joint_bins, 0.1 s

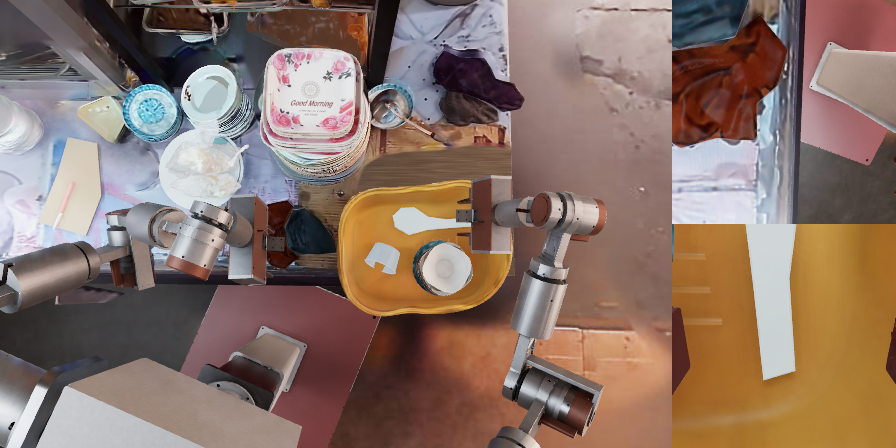R joints 149 -70 -116 -61 50 108 -95, 561 -308 92, -1 24 -97, 93 37 8, 64. L joints -118 -104 153 -116 -34 127 -22, 319 51 185, -6 -19 -98, -91 -39 13, 84. Camera 308 -109 1258, 11 5 -99, 39 -92 0

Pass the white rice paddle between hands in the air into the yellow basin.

129 128 128 127 128 130 129 206 128 128 128 128 128 128 128 254
